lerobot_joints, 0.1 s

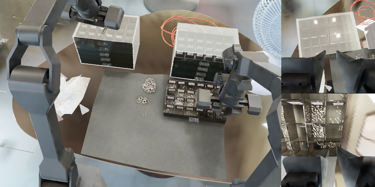R joints 7 100 64 -55 1 5, 293 -199 32, -2 -2 -100, 2 -100 2, 16. L joints 1 109 111 -66 5 9, 453 229 208, 44 -7 -89, -15 -99 0, 23. Camera -119 -1 702, 55 9 -83, 16 -99 0
{"right_j1.pos": 6.7, "right_j2.pos": 100.0, "right_j3.pos": 64.4, "right_j4.pos": -55.4, "right_j5.pos": 0.7, "right_j6.pos": 5.4, "right_grip.pos": 18, "left_j1.pos": 1.5, "left_j2.pos": 108.8, "left_j3.pos": 110.6, "left_j4.pos": -65.6, "left_j5.pos": 4.5, "left_j6.pos": 9.2, "left_grip.pos": 27}

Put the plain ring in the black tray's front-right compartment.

{"right_j1.pos": 6.7, "right_j2.pos": 98.8, "right_j3.pos": 67.4, "right_j4.pos": -59.7, "right_j5.pos": 0.7, "right_j6.pos": 5.8, "right_grip.pos": 20, "left_j1.pos": 1.5, "left_j2.pos": 108.8, "left_j3.pos": 110.6, "left_j4.pos": -65.6, "left_j5.pos": 4.5, "left_j6.pos": 9.2, "left_grip.pos": 28}
